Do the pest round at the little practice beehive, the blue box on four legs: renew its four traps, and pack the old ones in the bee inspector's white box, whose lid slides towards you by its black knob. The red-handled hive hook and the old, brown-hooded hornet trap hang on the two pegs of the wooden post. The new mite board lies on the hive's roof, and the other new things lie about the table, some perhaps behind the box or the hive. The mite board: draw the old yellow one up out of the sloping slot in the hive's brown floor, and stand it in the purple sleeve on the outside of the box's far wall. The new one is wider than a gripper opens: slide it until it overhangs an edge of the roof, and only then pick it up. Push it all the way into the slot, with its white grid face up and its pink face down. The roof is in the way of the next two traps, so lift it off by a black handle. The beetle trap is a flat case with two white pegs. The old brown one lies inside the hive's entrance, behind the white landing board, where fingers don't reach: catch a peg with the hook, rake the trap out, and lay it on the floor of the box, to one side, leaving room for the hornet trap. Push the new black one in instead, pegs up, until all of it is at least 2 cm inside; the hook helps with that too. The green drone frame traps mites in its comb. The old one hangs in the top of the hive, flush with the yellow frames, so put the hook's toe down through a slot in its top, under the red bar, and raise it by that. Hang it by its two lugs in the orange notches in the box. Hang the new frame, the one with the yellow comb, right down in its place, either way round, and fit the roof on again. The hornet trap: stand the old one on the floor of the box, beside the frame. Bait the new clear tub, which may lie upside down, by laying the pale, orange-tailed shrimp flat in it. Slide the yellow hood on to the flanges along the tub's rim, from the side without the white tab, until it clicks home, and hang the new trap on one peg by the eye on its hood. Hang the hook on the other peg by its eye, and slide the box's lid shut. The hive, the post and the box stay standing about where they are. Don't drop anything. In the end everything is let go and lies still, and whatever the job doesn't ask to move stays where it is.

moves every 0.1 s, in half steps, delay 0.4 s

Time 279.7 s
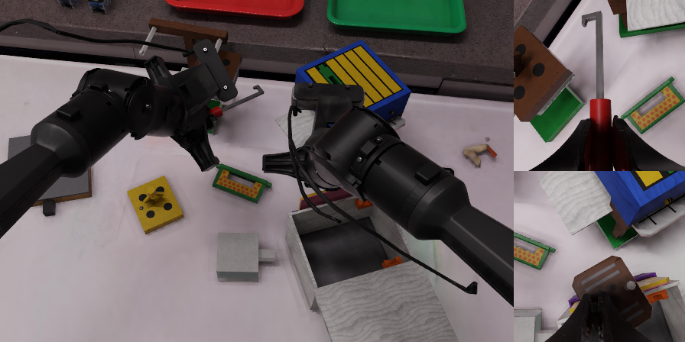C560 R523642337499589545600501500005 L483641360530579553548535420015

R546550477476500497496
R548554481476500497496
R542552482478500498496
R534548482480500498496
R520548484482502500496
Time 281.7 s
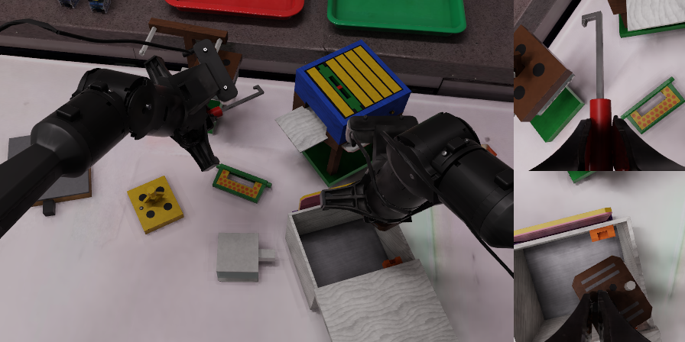C560 R539650327498597523600501504005 L483641360530579553548535420015

hold
hold
hold
R504514498
R508528495
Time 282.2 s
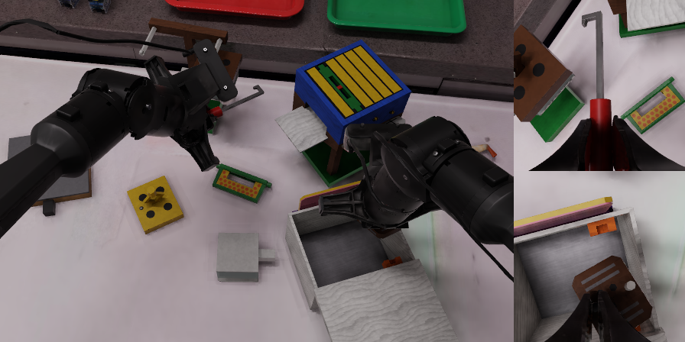C560 R539653326498598520600501503005 L483641360530579553548535420015

R506552495
R504568500
R500552502
R500548504
R501544506
R501546506
R503532506
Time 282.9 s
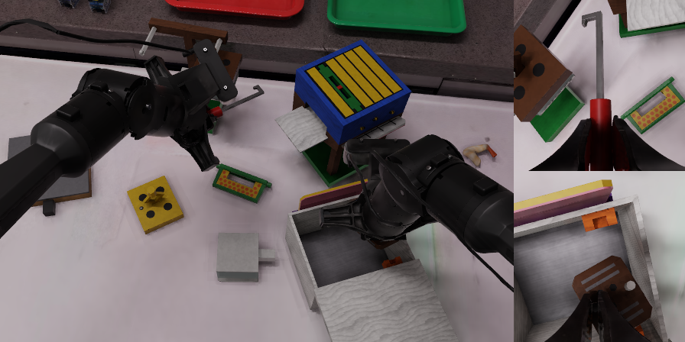C560 R540662325498598519600501503005 L483641360530579553548535420015

R502526504
R504524504
R504524504
R504520504
R504518504
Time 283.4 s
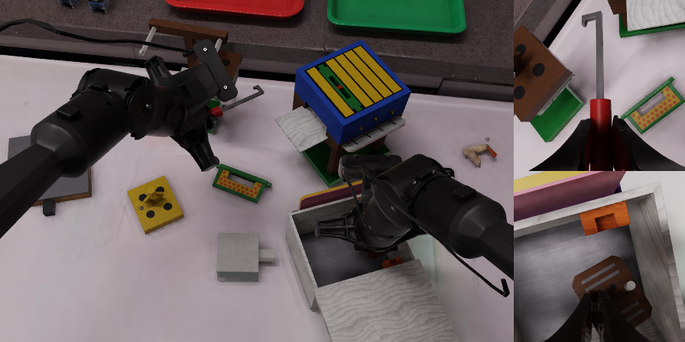C560 R539669325498598519600502502005 L483641360530579553548535420015

R504518504
R504520504
R504518504
R504512504
R504506502
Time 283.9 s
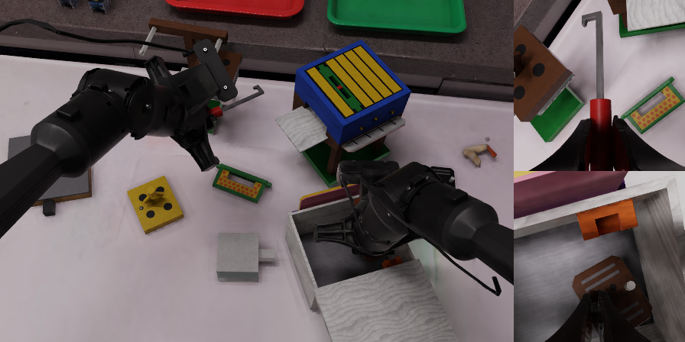C560 R539673325498598519600502502005 L483641360530579553548535420015

R504504502
R504502502
R504502502
R504502502
hold
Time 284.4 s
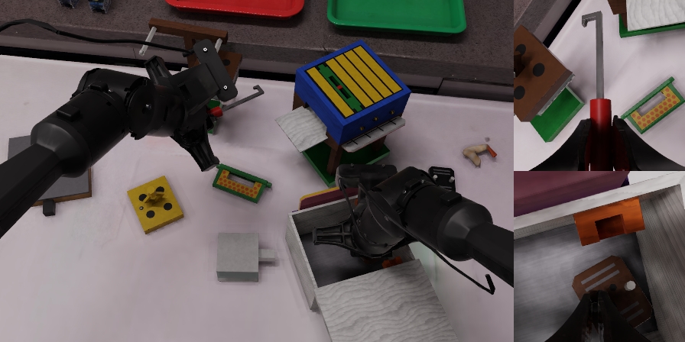C560 R539675325498598519600502502005 L483641360530579553548535420015

hold
hold
hold
hold
R500500500500500500514
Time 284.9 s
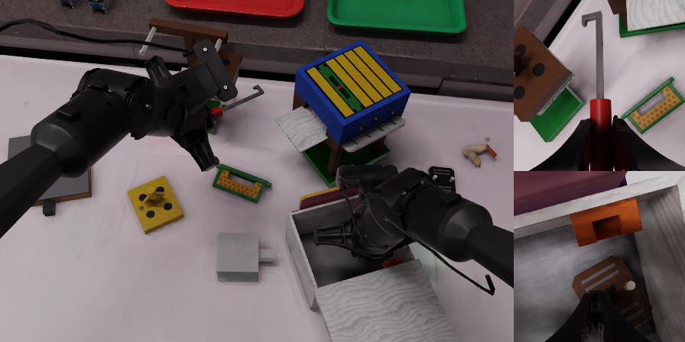C560 R540675326498598520600501503005 L483641360530579553548535420015

R500500500500500500513
R500500500500500500509
hold
hold
hold
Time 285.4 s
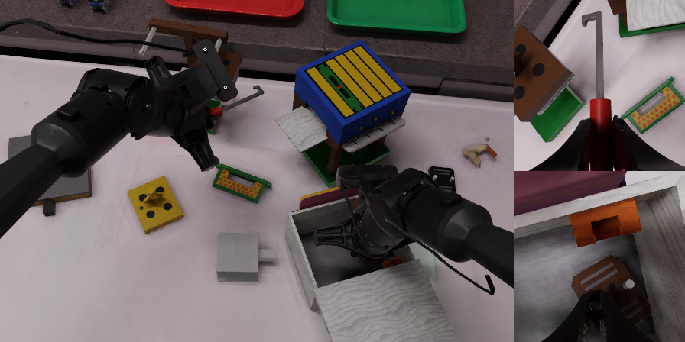C560 R540675326498598520600501503017 L483641360530579553548535420015

R500478500
R500458498
R500416500
R498380502
R510372515504500502500
R523384524506502501500
R542430540510506501500
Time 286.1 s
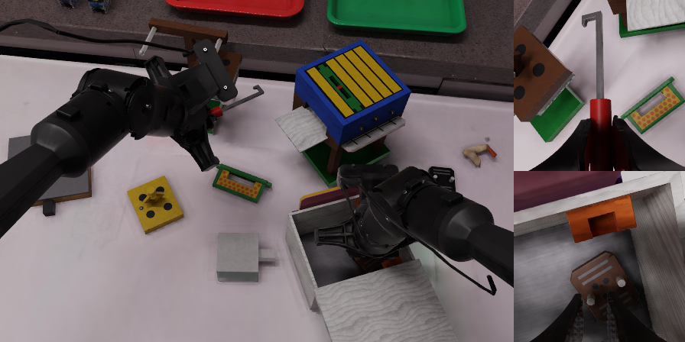C560 R540672325500598519600500503017 L483641360530579553548535420015

R555466549514508503500
R562490556518508502500
R541492544516504502500
R543506542516504500500
R549518543518506498500
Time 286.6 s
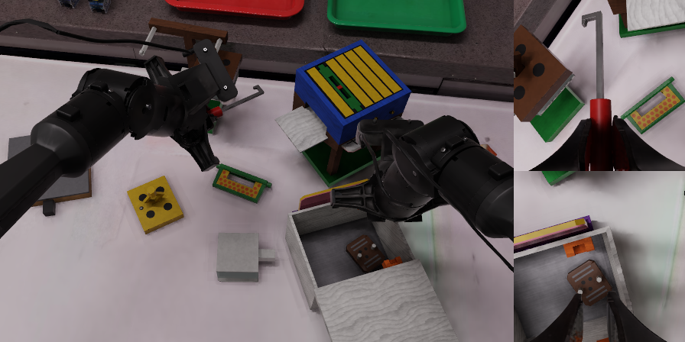C560 R546655332500597524600500499017 L483641360530579553548535420015

R559530550520508498500
R542520540516504498500
R541524542514502499500
R543528546512502501500
R547536549512502499500
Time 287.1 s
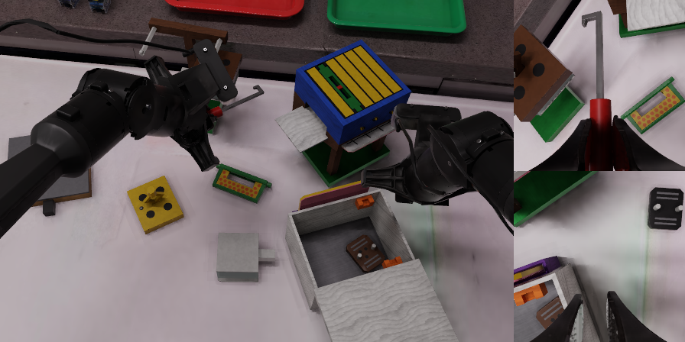C560 R557658340502594534600501493017 L483641360530579553548535420015

R536524540510502499500
R528518535510500499500
R526512534510498501500
R526510536510498501500
R521508532510498501500
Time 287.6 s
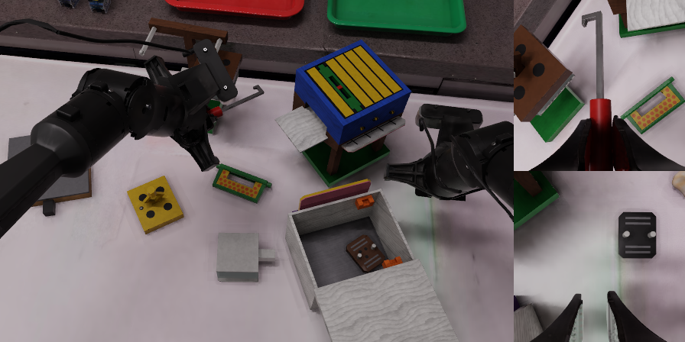C560 R566666347504592538599501488017 L483641360530579553548535420015

R513502529508500501500
R507496527508500503500
R505492528510500503500
R505488530510500503500
R505486532510500503500
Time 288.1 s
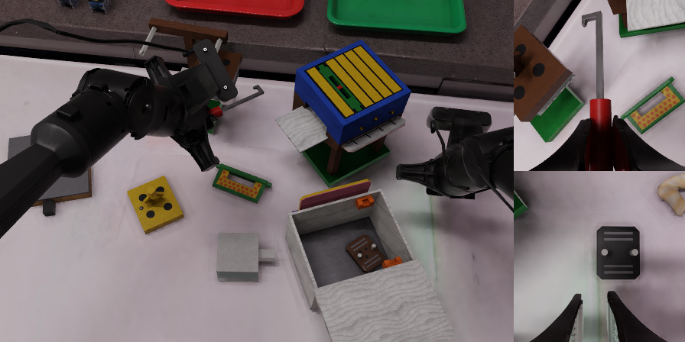C560 R572671351505592539599499488017 L483641360530579553548535420015

R505488532510500503500
R503484528510500503500
R498482524510500503500
R496478523510500503500
R494476523510500503500
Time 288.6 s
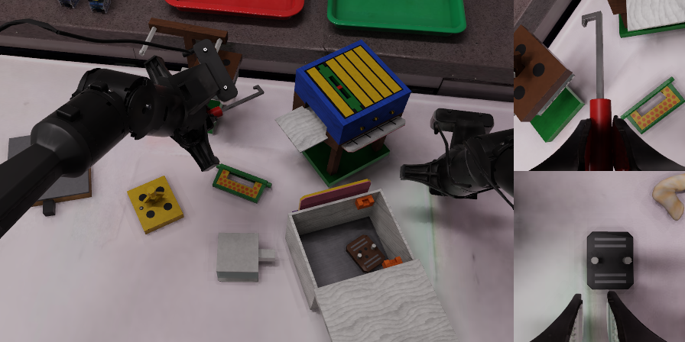C560 R574674352505592539599499488017 L483641360530579553548535420015

R494476521510500503500
R494476521510500503500
R496480517508500503500
R497484512506500501500
R499488506
R500492504
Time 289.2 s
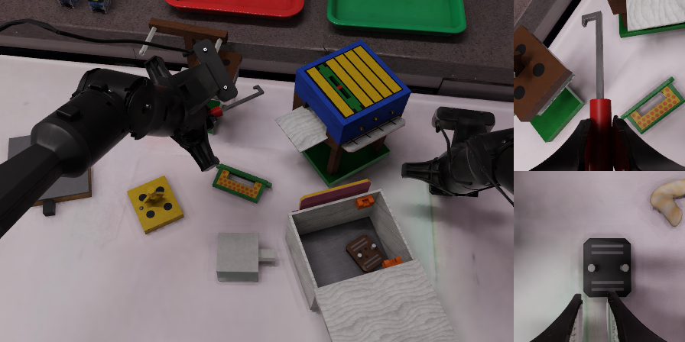C560 R575674354505591541599500488017 L483641360530579553548535420015

R500494502
R500494500
R500496500
hold
hold
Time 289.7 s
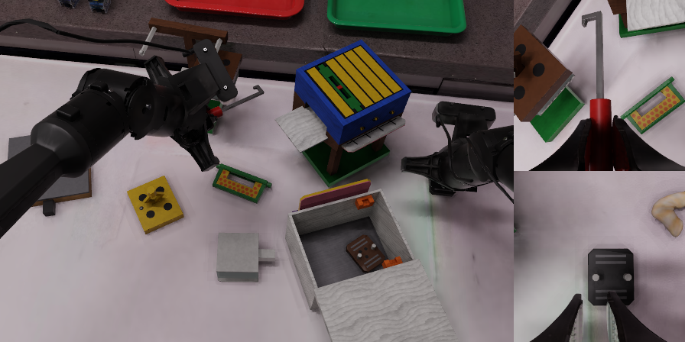C560 R574672355504590542599501488017 L483641360530579553548535420015

hold
R502518504500500500507
R503532508498500500507
R503532508
R505540506
R505536508
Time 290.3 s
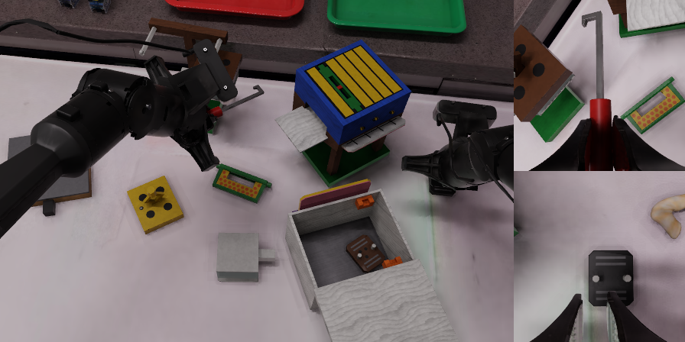C560 R574671356504590544599501488020 L483641360530579553548535420015

R505534510500502498500
R505530510
R503522506
R501522506
R501522508
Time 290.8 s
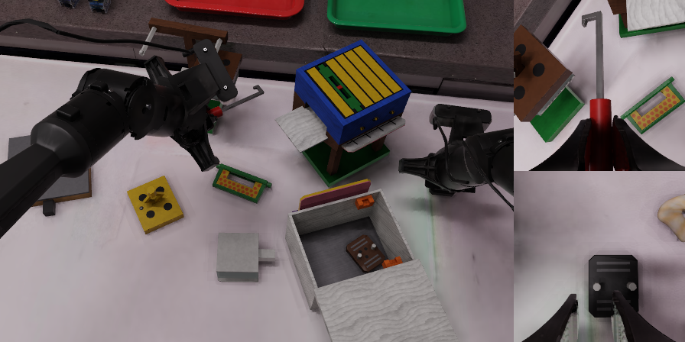C560 R575677357504590543599501488023 L483641360530579553548535420015

R501524510
R501522508
R501518506
R502512504
R502510502
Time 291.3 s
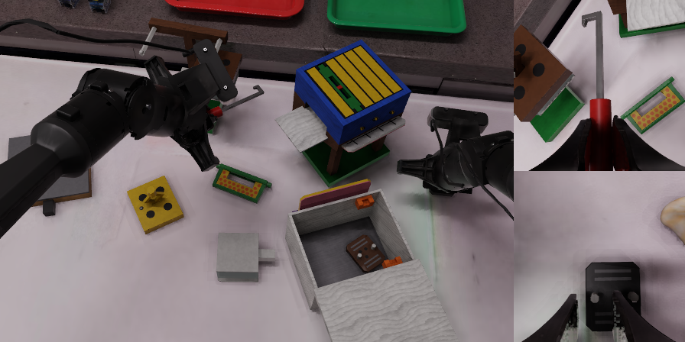C560 R575680359505590544599501487023 L483641360530579553548535420015

R502508500
R502510500
R502510500
R502508500
hold
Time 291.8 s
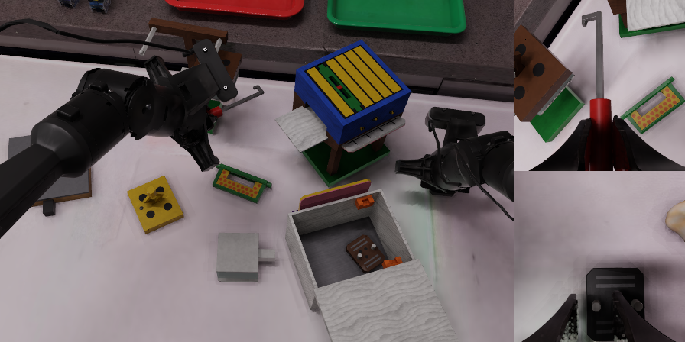C560 R575681360505590544599501487023 L483641360530579553548535420015

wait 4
R500502498500500500477
R500502498500500500477
R498502498498500500490
R498502496
R498502496
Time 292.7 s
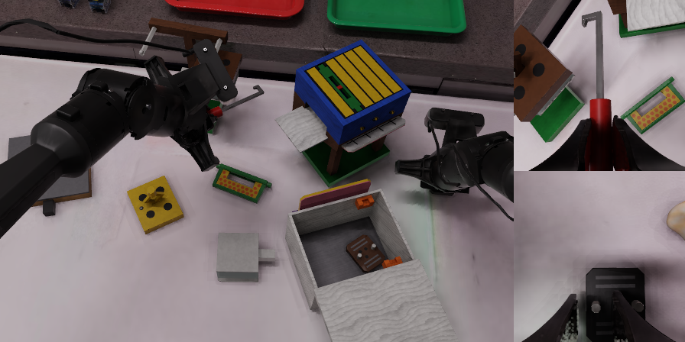C560 R575681360505590544599501487010 L483641360530579553548535420015

hold
R500482496
R500462496
R500444496
R498426500
R496438504
R496456504
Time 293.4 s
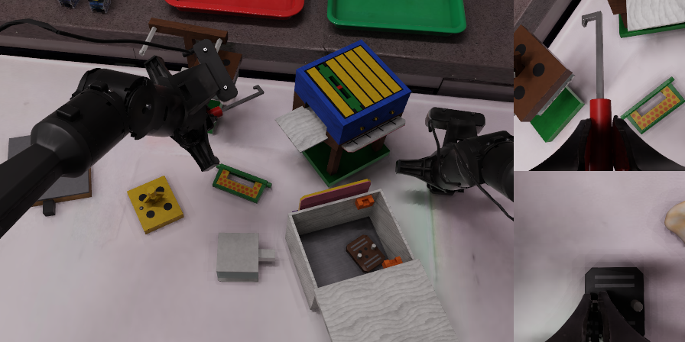C560 R575681359506591542599500488005 L483641360530579553548535420015

R496474502
R496480502
R496478504
R496478504
R496482504
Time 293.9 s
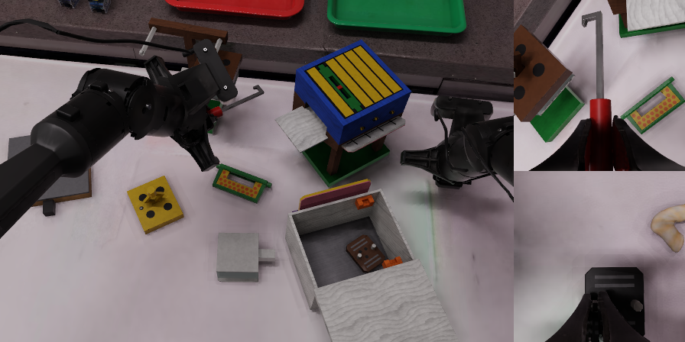C560 R576675359506591541599500487005 L483641360530579553548535420015

R498488502
R498494502
hold
hold
hold
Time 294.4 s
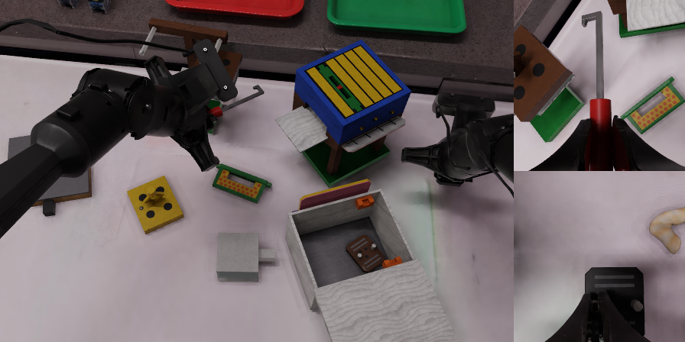C560 R575672360505590543599500487005 L483641360530579553548535420015

R489492495
R481482488500496500496
R462462478500492500496
R442450468500488500496
R423442456498484500496
R412440449496482500496
R408442443494480501496
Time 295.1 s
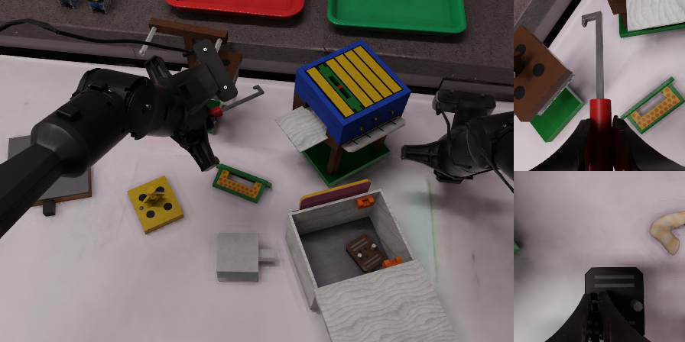C560 R573668359504590544599501489005 L483641360530579553548535420015

R405444441494478501496
R414452449494480501496
R423456456496482498496
R432464463498484498496
R432468469498484498496
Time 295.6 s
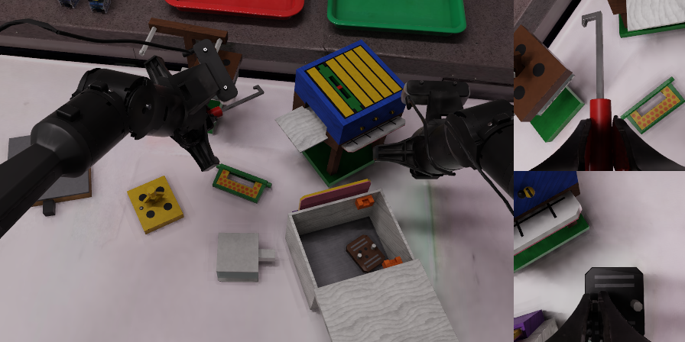C560 R555654350498590544600501503005 L483641360530579553548535420015

R431470473498482498496
R431472475498482498496
R426476486500478498496
R419480496500476500496
R418486504500474500496
